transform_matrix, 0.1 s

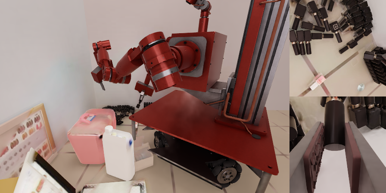R 536 -220 133, 37 -3 -93, 88 34 34, 15. L 610 80 340, 27 -43 -86, 7 -88 47, 94. Camera -204 735 611, 55 -76 -34, -81 -59 0
right matrix: -0.303 0.879 0.369 0.536 0.940 0.338 -0.033 -0.220 -0.153 0.337 -0.929 0.133; gripper: 0.015
left matrix: 0.960 0.075 0.269 0.610 0.189 -0.882 -0.432 0.080 0.205 0.465 -0.861 0.340; gripper: 0.094

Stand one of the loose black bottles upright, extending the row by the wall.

right matrix: -0.466 0.756 0.460 0.552 0.741 0.618 -0.265 -0.239 -0.484 0.217 -0.847 0.130; gripper: 0.000
